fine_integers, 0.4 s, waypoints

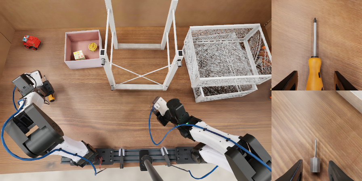R 217 -67 28, 45 50 -74, 75 -67 0, 32. L 342 507 55, 53 24 -81, 42 -91 0, 44. Camera 19 47 893, 33 -1 -94, -2 -100 0
21724,-6726,2793,-24483,-10953,-9493,3198,34248,50687,5525,-28071,-6148,-9105,4382

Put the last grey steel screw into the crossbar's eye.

21704,-6852,1717,-24818,-10810,-9342,3242,34241,50672,5513,-28066,-6160,-9100,4458
